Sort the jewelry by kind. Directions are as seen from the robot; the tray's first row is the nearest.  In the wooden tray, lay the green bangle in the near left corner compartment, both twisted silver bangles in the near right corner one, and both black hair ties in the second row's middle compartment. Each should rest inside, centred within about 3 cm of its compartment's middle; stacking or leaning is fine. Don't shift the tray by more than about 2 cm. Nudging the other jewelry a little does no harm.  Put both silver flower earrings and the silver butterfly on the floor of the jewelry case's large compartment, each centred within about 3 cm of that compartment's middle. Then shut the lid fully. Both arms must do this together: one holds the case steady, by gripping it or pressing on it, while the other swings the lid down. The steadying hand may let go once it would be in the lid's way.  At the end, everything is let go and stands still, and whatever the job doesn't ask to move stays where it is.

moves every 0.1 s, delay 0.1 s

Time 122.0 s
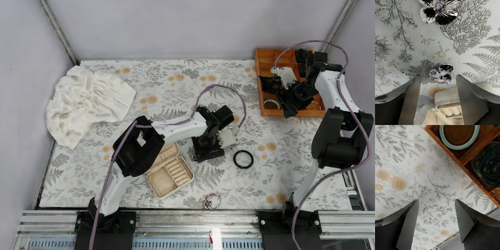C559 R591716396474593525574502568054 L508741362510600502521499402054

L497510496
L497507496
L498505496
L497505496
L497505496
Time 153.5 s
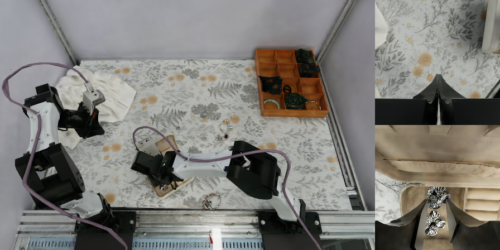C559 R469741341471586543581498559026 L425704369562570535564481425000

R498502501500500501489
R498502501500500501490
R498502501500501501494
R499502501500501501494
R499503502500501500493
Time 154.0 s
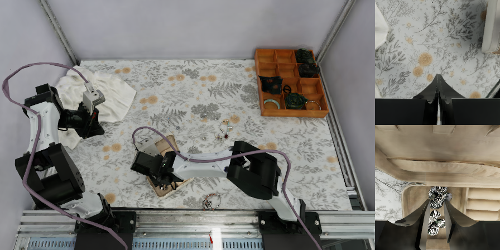C559 R469740341470585542580499559020 L425704369562570535564481425000

R500503503500501500494
R500502503500501500495
R500502503500501500505
R500502502
R500502502
R500502502
R500502502
R500502502
R500502502
R500502502
R500502502
R500502502
R500500502
R500497502
R498497499
R497497496
R497497495
R496497493
R496498490
R496498487
R497498487
R497498487
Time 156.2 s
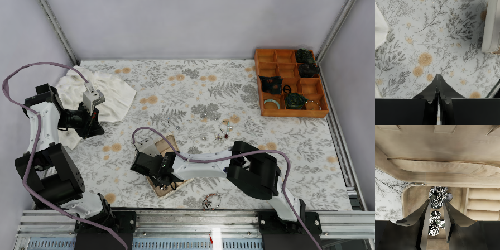C559 R469741341470585543581498559019 L425704369562570535564481425000

R497498487
R497498488
R497498488
R497498488498499500514
R497499488498499500509
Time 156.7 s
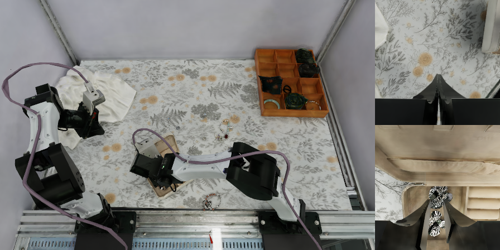C559 R469741341471584546582497557020 L425704369562570535564481425000

R498498490498498500506
R499498493497498500500
R500498496498498499500
R501498498
R501498499
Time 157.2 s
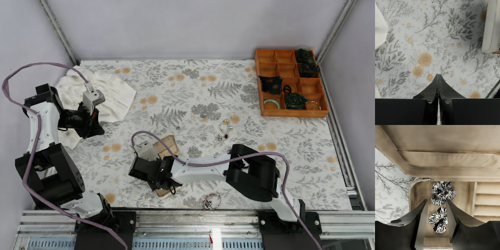C559 R468741338470585544582499557027 L425704369562570535564481425000

R502498501
R503498503
R503498505
R502498505
R502498505
R502498504
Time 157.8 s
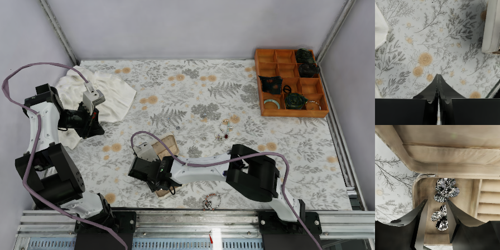C559 R468741336470586542581500558027 L425704369562570535564481425000

R501498505
R501498504
R501498504
R501498504
R501498504
R501498504
R500498503
R500499502
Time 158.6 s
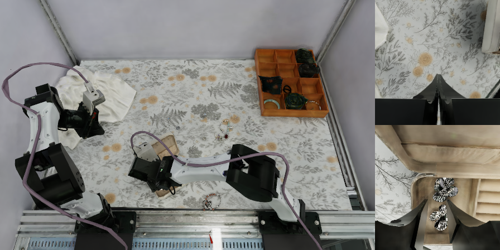C559 R468741337471586542581499559027 L425704369562570535564481425000

R499499501
R498499501
R498499500
R498499499
R498499499
R498499499
R498499499
R498499499
R498499499
R501495502496500502518
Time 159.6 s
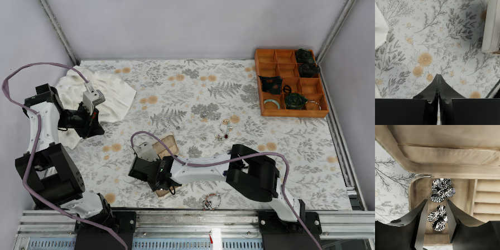C559 R469741337472585544581497558027 L425704369562570535564481425000

R505491504493500503518
R503492508494499503514
R500492510495499503500
R499491507497499503500
R495491507498499503500
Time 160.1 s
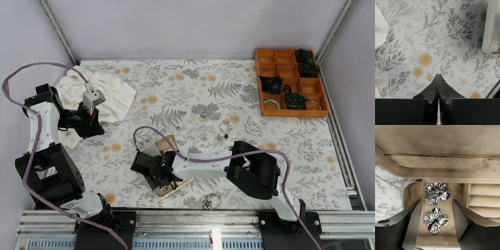C559 R470741340471587540582500558045 L425704369562570535564481425000

R493491508
R493491508
R494496505
R497502500
R499507498
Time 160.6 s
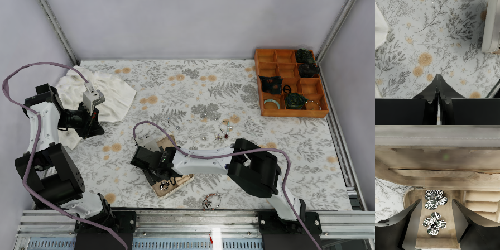C559 R468739342469586540582502557045 L425704369562570535564481425000

R499510498
R499510498
R500510498
R501510497
R502511497498498498500
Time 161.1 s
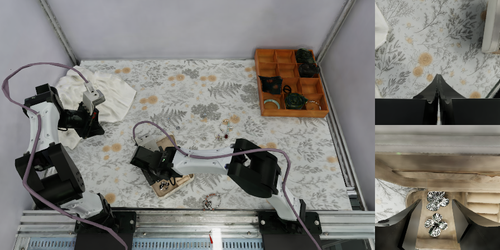C559 R467738342468586540582503557045 L425704369562570535564481425000

R503511497498498498500
R504509498
R503505499
R502502500
R502502500
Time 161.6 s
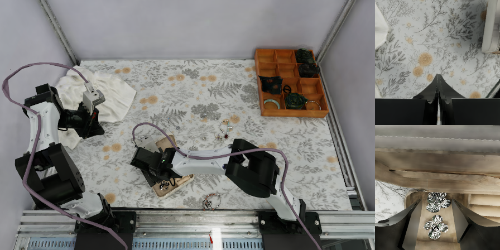C559 R467741342468587539581503559045 L425704369562570535564481425000

R502502500
R502502500
R502502500
R502502500
R502502500
R502502499
R502502500
R502502500
R502502500500501500494
R502502499500501500494
R502502499500501500488
R500502498499501500488
R500501498499501500488
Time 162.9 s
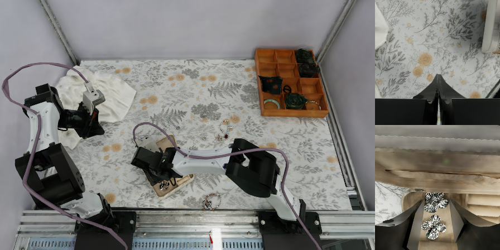C559 R468741342469587539581502559036 L425704369562570535564481425000

R498501497499500501491
R497501497499500501492
R497501497499500501494
R497501497499500501494
R497499495499500501504
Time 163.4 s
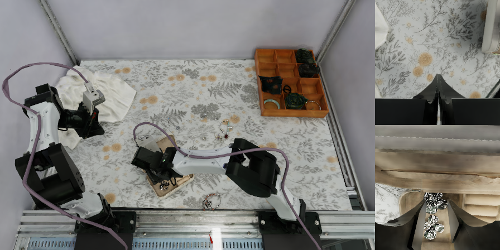C559 R469741343470587540581501559031 L425704369562570535564481425000

R498496493
R499497491
R500497488
R501497486
R501497487
R501498487
R501498487
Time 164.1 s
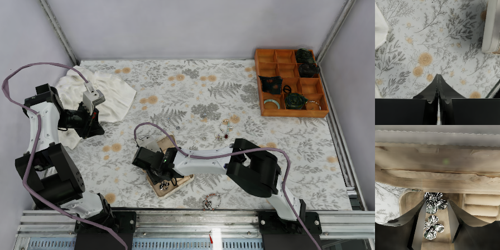C559 R469741343469586540581502559031 L425704369562570535564481425000

R501498487
R501498487
R501498487498501500514
R501498488498501500511
R502498489497500500509
R505498493498500498500
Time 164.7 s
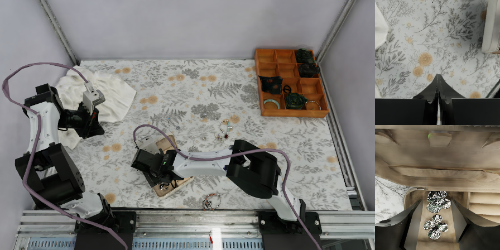C559 R468741341468585541581503558043 L425704369562570535564481425000

R505498496498500498500
R504498498
R503498499
R502498500
R501498502
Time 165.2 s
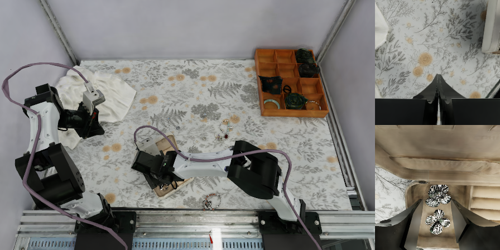C559 R469741339468586539581504558042 L425704369562570535564481425000

R500498503
R499498503
R499498503
R499498503
R499498503
R499498502
R499498502
R499498502
R499498502
R499498502
R498498502
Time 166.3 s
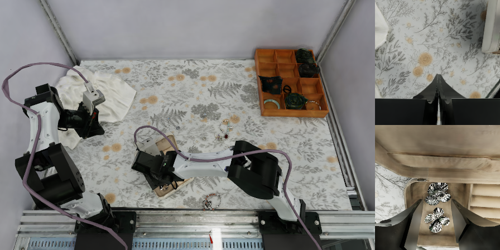C559 R469741339469587539581503558042 L425704369562570535564481425000

R498498502
R498498502
R498498502
R498498502
R499484501
R499470500
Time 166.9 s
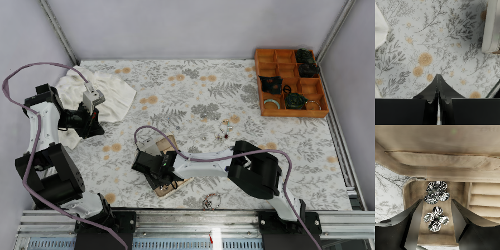C559 R470741339470587538581502558042 L425704369562570535564481425000

R501456500
R498443500501500504500
R507450507502492504500
R519465512501485502500
R532483517500478499500
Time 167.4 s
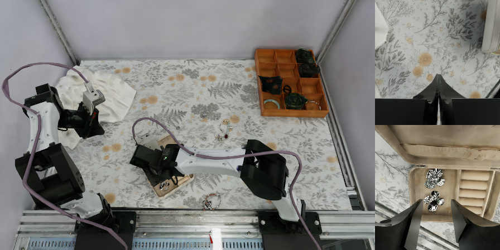C559 R472728338470588537579501561042 L425704369562570535564481425000

R541498521500476497500
R532504518500479498500
R526503516501479501495
R521500517501480503495
R526500519501480504500
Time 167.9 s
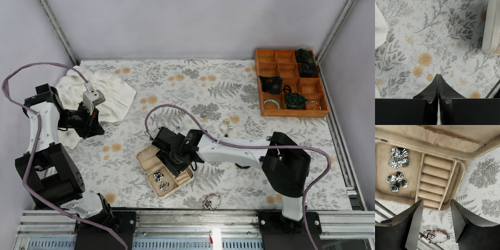C559 R489727345470591527565498576040 L425704369562570535564481425000

R519498518502484505500
R517500518502481504500
R514501515502476504500
R517503515501471503500
R522504516501468502500
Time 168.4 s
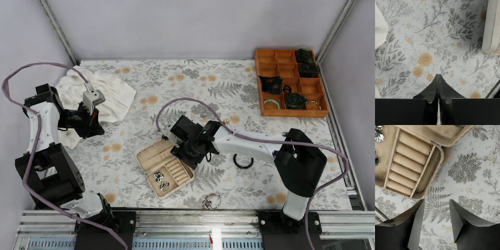C559 R500727351467593519548499588038 L425704369562570535564481425000

R525503518501467501495
R528505514501466500495
R532507512500465499495
R534509512499465498500
R537509512499465498500
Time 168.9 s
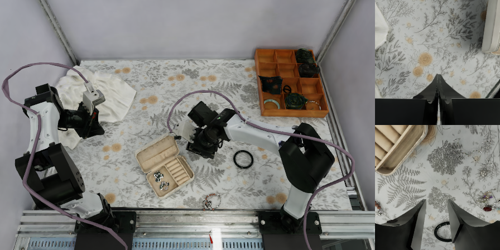C559 R512728359465593507517499599032 L425704369562570535564481425000

R537510513498465498500
R524509508498473500500
R520509507498475500500
R515510507498478501500
R515510508497479501500
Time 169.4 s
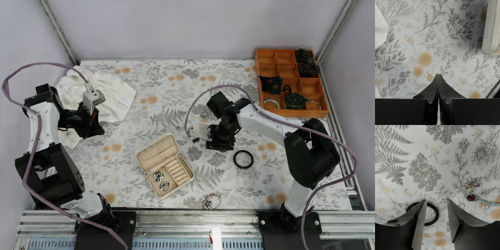C559 R526729364469595496486500599032 L425704369562570535564481425000

R513510509497483501500
R510509509498486501495
R506508507498487502495
R504508505498489502500
R503507506497491502500
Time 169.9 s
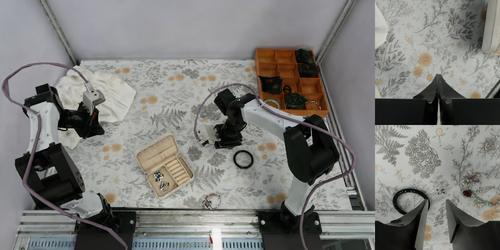C559 R533731367472596490468500595027 L425704369562570535564481425000

R503507505497493502500
R502507505497493502500
R503508504497494502500
R501508503497495502500
R498507503497497502500
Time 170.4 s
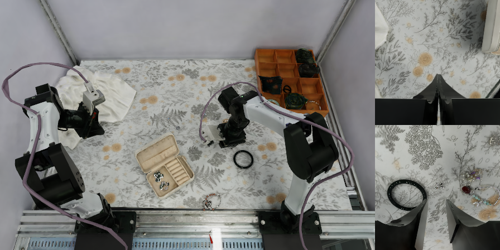C559 R536731368474596488460501592027 L425704369562570535564481425000

R496507502498498502500
R495506502498499503500
R495507501498500503500
R495507501497500502500
R496506501498501502500
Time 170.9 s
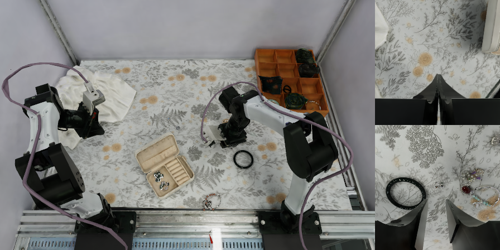C559 R536731369474596486458502591027 L425704369562570535564481425000

R496504502
R497501502
R497499503
R498499502
R499499502
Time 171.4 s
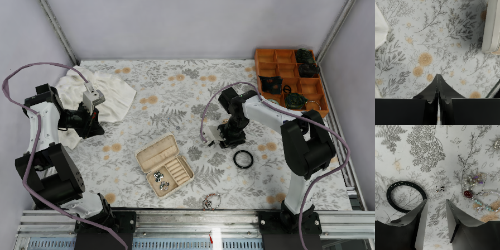C559 R536733368473595484458504591027 L425704369562570535564481425000

hold
hold
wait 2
R501508502
R502515504
R502519504
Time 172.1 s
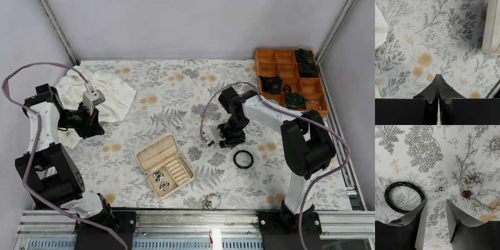C559 R535733369472595485458502591027 L425704369562570535564481425000

R503523501
R504523498
R505522495497499498500
R506518494497499498500
R506517493497499498500
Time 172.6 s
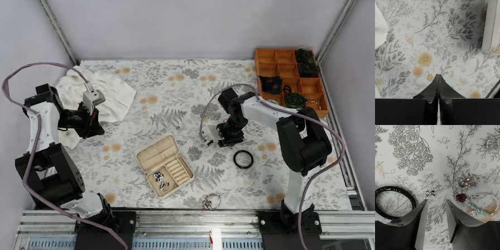C559 R535738372471595487459500591027 L425704369562570535564481425000

R505517491497499498500
R505516491497498498500
R505518490497498498500
R505518490497498498500
R505516490497498498500
